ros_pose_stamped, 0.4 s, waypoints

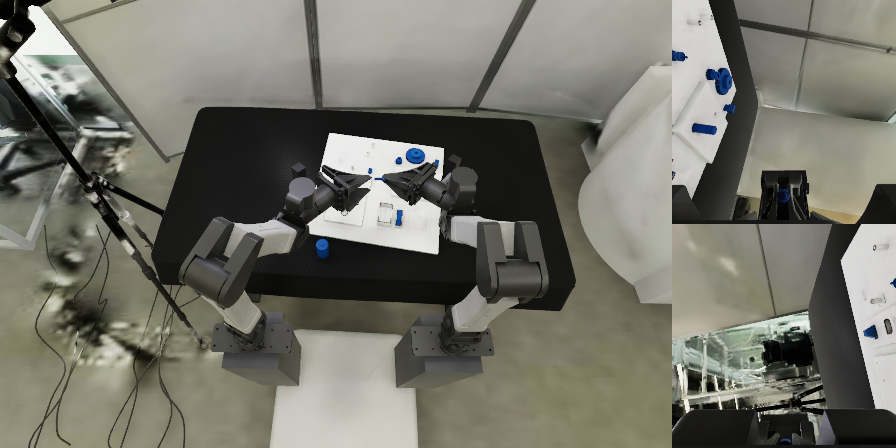R 365 -85 187, 64 76 -10, -15 0 -99, 9. L 343 -33 191, 69 -71 -11, 15 0 99, 44. Camera -175 28 955, 47 2 -88, 2 -100 -1
right_pose: {position: {x: 0.3654, y: -0.0854, z: 0.1868}, orientation: {x: -0.680, y: 0.294, z: -0.192, w: 0.643}}
right_gripper: {position: 0.0093}
left_pose: {position: {x: 0.3432, y: -0.0334, z: 0.1909}, orientation: {x: 0.673, y: 0.318, z: 0.218, w: 0.632}}
left_gripper: {position: 0.0437}

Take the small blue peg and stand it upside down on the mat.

right_gripper: {position: 0.0000}
left_pose: {position: {x: 0.3644, y: -0.0540, z: 0.1877}, orientation: {x: 0.670, y: 0.316, z: 0.224, w: 0.633}}
left_gripper: {position: 0.0441}
